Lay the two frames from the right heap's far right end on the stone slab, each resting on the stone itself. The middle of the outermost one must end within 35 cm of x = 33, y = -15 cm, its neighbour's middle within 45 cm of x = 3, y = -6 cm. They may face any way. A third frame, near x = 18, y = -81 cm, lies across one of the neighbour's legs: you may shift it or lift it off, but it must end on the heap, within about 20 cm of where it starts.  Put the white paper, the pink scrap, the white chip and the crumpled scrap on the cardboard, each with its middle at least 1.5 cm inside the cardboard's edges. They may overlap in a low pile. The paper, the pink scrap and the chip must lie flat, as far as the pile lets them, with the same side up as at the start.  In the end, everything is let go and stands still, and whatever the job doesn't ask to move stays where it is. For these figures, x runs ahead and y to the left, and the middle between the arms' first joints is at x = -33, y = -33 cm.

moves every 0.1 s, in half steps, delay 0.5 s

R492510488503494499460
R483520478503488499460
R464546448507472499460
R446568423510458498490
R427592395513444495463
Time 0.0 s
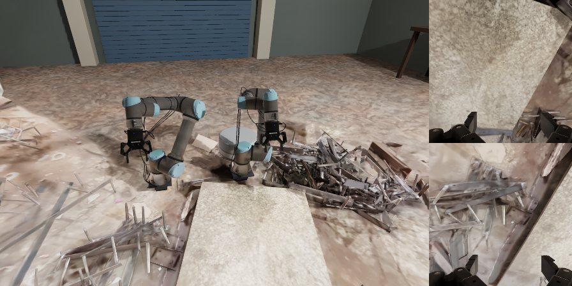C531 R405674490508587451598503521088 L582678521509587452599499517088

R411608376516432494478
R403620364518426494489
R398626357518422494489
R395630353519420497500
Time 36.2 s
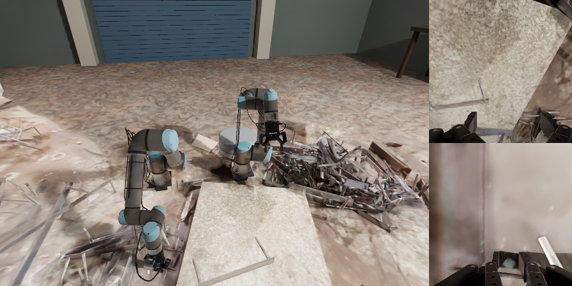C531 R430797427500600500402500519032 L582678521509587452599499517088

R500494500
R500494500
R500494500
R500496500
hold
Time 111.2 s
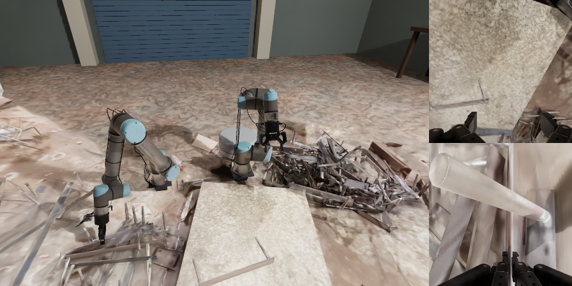C531 R344790459498591459465538586007 L582678521509587452599499517088

hold
R500486500
R500476500500504500493
R502456496501506503493
R503438493503508503493
R504436491503508503493
R504438491505506504493
R503454493
R502468496
R501480498
R501488498
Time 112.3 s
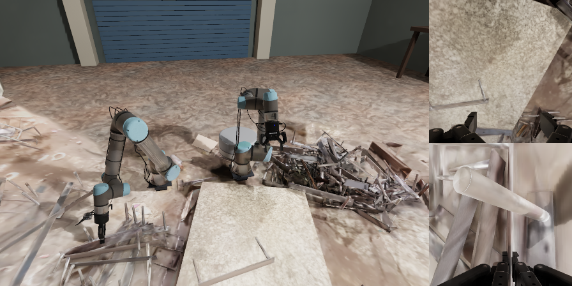C531 R345787459497591460467537587007 L582678521509587452599499517088

R500490500
R498492499
R498494499
R498496499
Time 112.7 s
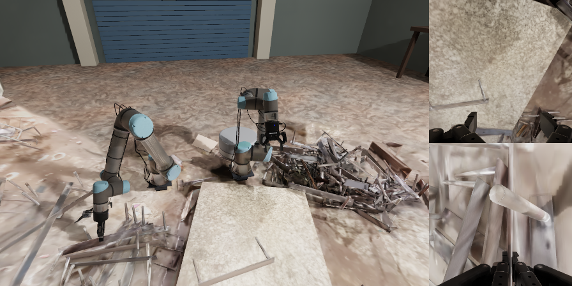C531 R345781458495592462468535588007 L582678521509587452599499517088

hold
hold
hold
hold
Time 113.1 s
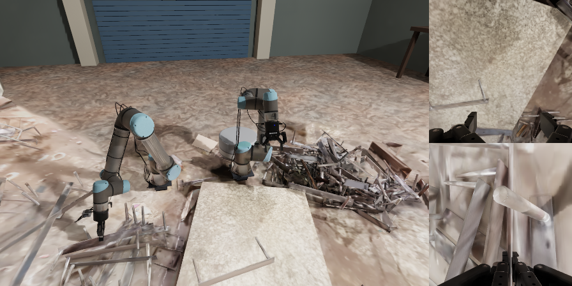C531 R345780458494592462468535588007 L582678521509587452599499517088

hold
R503486497
R508472492501502503493
R524440484507502503493
R540410478513502505493
R574384475518498508493
R604366475525496508493
R640366487527496509493
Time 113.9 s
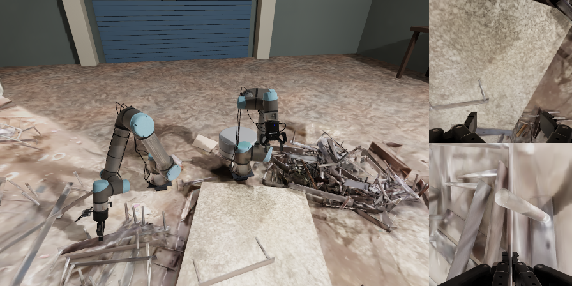C531 R345779458494592462468535588007 L582678521509587452599499517088

R666372498529496508493
R688390519527498509493
R698406534525498508493
R707424549523498508493
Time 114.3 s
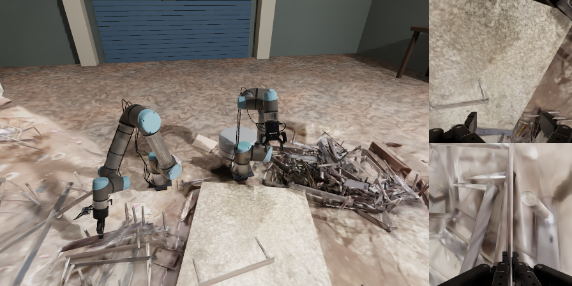C531 R349770455492594466468530590007 L582678521509587452599499517088

R710438558519498506493
R712450568517500507493
R712458574515500506493
R712466579515500506493
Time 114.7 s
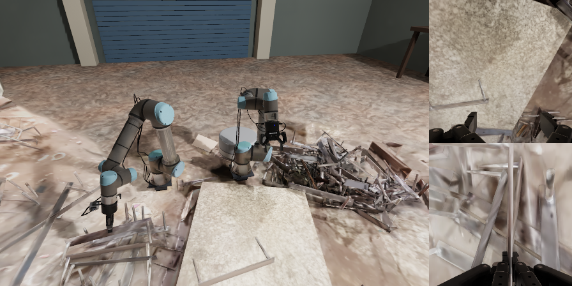C531 R368755454490597476466519592007 L582678521509587452599499517088

R710472582513500505493
R712478585511500505493
R711482587511500505493
R710486589509500504493
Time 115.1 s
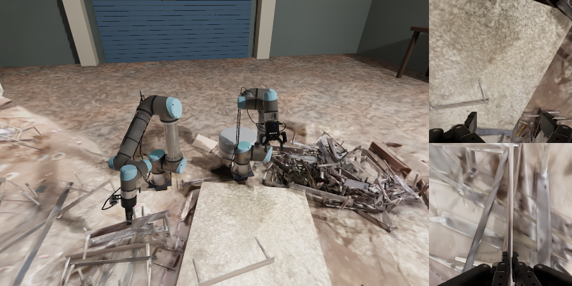C531 R393747461488598485465510593007 L582678521509587452599499517088

R709490591509500504493
R708494592509500504493
R708498592509500504493
R708504594508500506493
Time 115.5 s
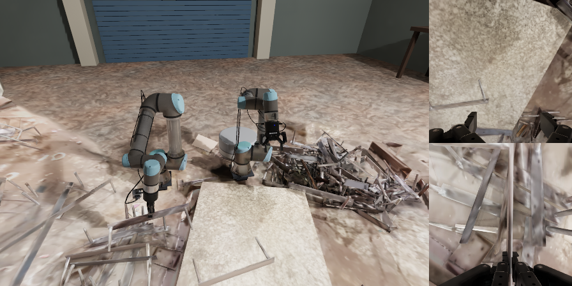C531 R419744470486598490465504593007 L582678521509587452599499517088

R708508594508500506493
R708516594507500505493
R708520594507500505493
R708528594506500502493
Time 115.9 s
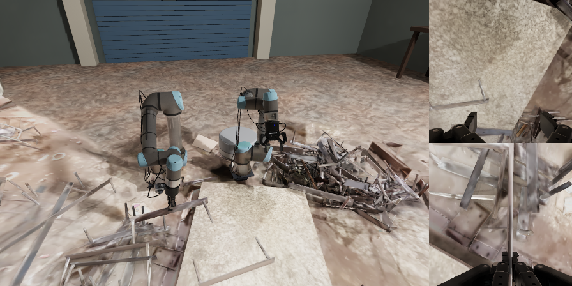C531 R444742480484599494465500594007 L582678521509587452599499517088

R708534594506500502493
R706546594506500502493
R704554593
R698570590
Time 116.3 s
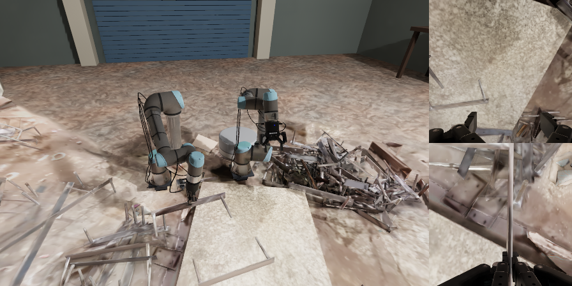C531 R469743491483598497465496594007 L582678521509587452599499517088

R695582589504500502493
R675592580
R655598570
R624598557
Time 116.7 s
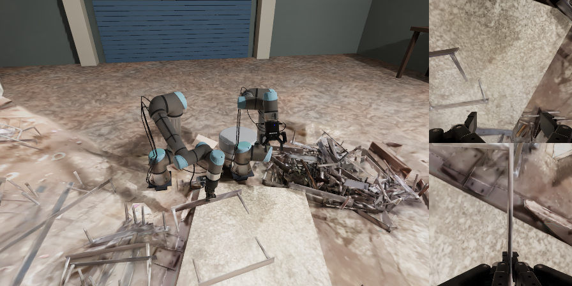C531 R494747501482598500465494593007 L582678521509587452599499517088

R596596545
R567588532
R546578524
R528566516
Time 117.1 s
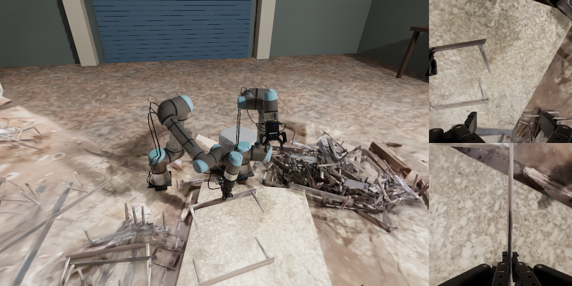C531 R517756511482598501465493593007 L582678521509587452599499517088

R518554510
R510538507
R505526504
R500516504501500503525
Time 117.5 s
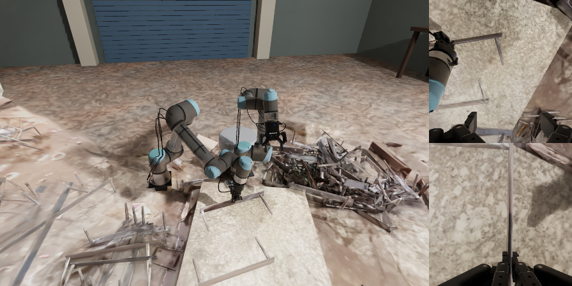C531 R530767517482598501465492593007 L582678521509587452599499517088

R498510504501500503525
R498506504501500503525
R498502504501500503525
R499500502502500501514
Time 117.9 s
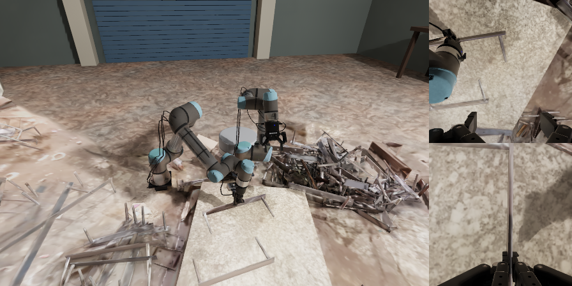C531 R533773518482598501465492593007 L582678521509587452599499517088

hold
hold
hold
hold
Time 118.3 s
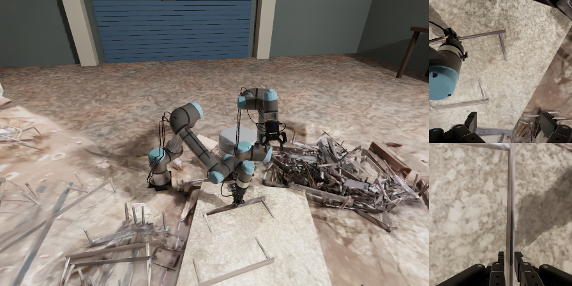C531 R533775518481598502465492593025 L582678521509587452599499517088

hold
hold
hold
hold
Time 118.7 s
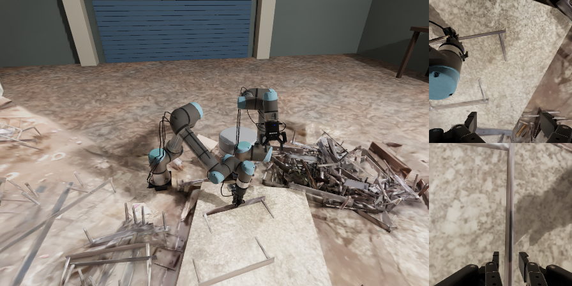C531 R533775519480598502465491593032 L582678521509587452599499517088

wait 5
R502488501
R504474500
R511438500
R518408499
R527370498498500499528
R531342498498500499528
R533336499500500500528
R531338498500500500528
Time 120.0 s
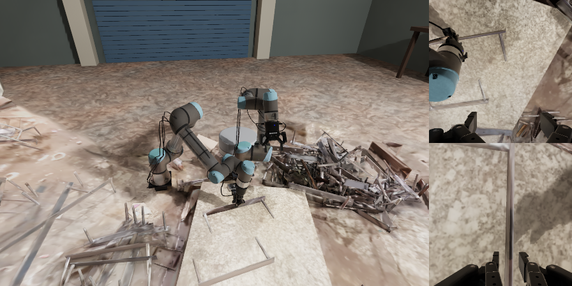C531 R533773518481598502465491593032 L582678521509587452599499517088

R527368498500500500514
R520394500
R513430501
R508458501
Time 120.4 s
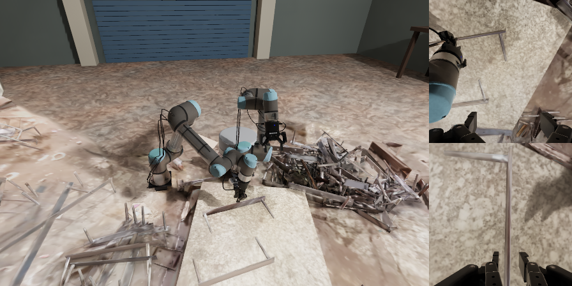C531 R536760518481598502465491593039 L582678521509587452599499517088

R506478502
R504488502
R502494501
hold
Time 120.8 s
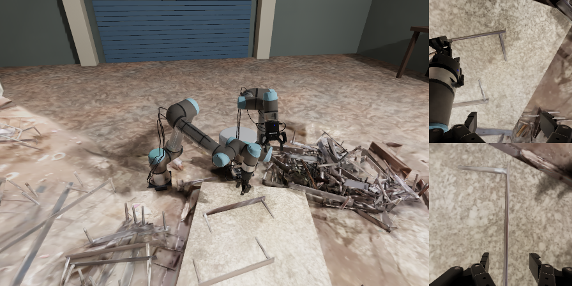C531 R539743518481598502465491593060 L582678521509587452599499517088

hold
R500504500
R500504500
R500504500
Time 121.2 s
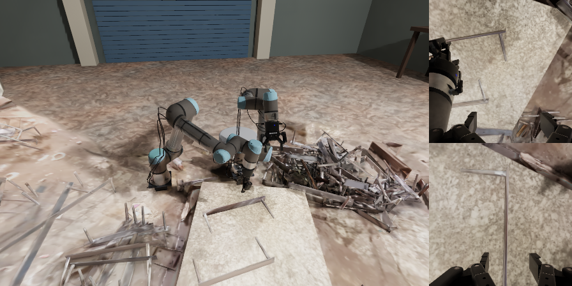C531 R539739518481598502465491593060 L582678521509587452599499517088

R500504500
R499504502
R500504500
hold
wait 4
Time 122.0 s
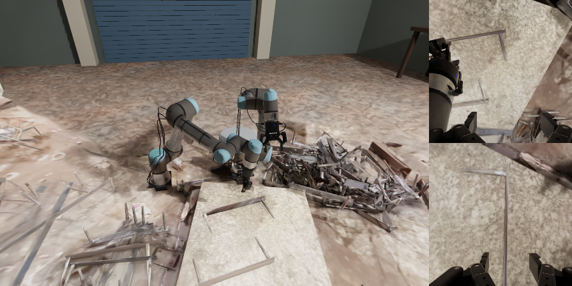C531 R540739518481598502465492593060 L582678521509587452599499517088

hold
hold
hold
hold
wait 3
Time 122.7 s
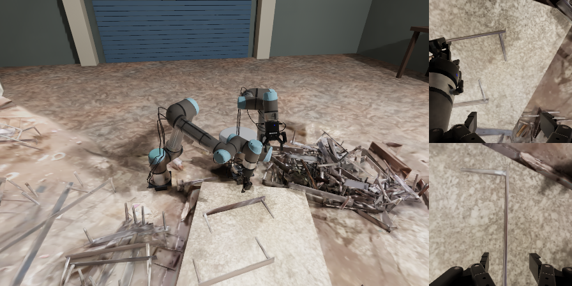C531 R540739518481598502465491593060 L582678521509587452599499517088

hold
hold
hold
hold
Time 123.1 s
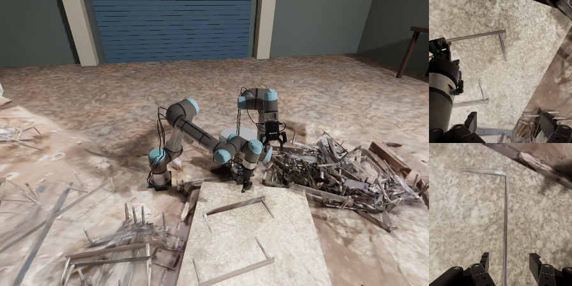C531 R540739518481598502465491593060 L582678521509587452599499517088

hold
hold
hold
hold
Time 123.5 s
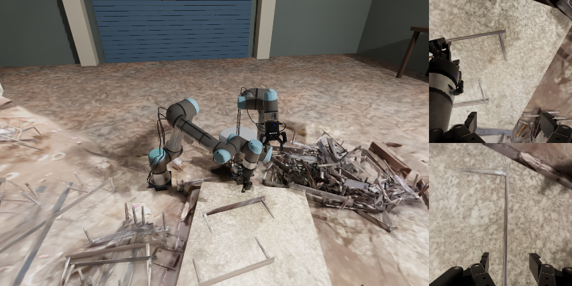C531 R540739518481598502465491593060 L582678521509587452599499517088

done
